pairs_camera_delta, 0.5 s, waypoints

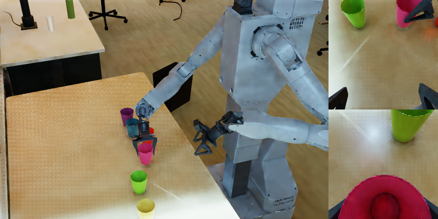R -90 215 1856, 10 98 -17, -99 8 -10, 74. L 145 168 1724, -69 58 44, 4 -57 82, 89. Base. Head 0 55. Camera 1306, 0 -83 -56

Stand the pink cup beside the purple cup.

R: position x=-6 y=-21 z=-10 rotation rx=-0.5 ry=-0.1 rz=+0.4 grip=-5 | L: position x=+0 y=+0 z=+0 | base forward=+0 left=+0 turn_left=+0.0
